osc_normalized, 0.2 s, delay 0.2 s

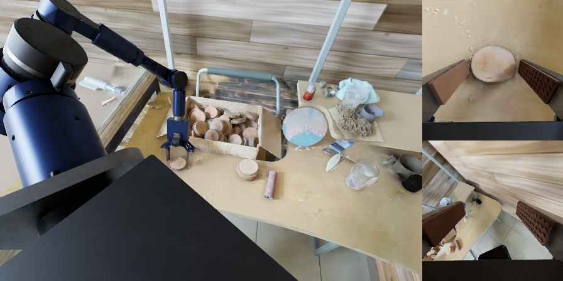R 325 -510 480, 77 -1 -64, -35 -84 -40, 75. L 266 457 21, -42 -27 -87, -54 84 0, 74. Base. Head 42 50. Camera 8 42 720, 48 43 -77, 67 -74 0

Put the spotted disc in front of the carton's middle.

[0.000, 0.000, 0.000, 0.000, 0.000, 0.000, -1.00, 0.242, -0.008, 0.165, 0.056, -0.276, -0.175, -1.00, 0.000, 0.000, 0.000, 0.000, 0.000]
